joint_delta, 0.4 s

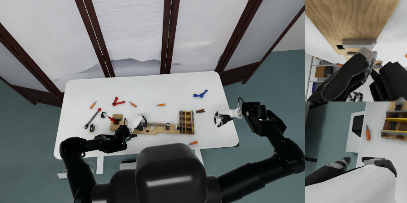R joints 97 -71 -32 77 -68 40 24, 330 -373 172, -48 50 -72, 87 16 -46, 20, tips -18 142 185, -14 179 189, -25 143 149, -46 148 144, -68 151 138. L joints -63 24 9 -92 67 27 31, 404 26 52, -8 -79 -61, 99 -11 1, 16, tips 45 122 189, 45 179 195, 49 130 149, 69 135 140, 89 138 130. Camera -7 12 1143, 47 -3 -88, -7 -100 0

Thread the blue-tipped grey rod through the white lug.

R498498500500499499500507t500500500i500499500 L492489503494508503526484i500500500
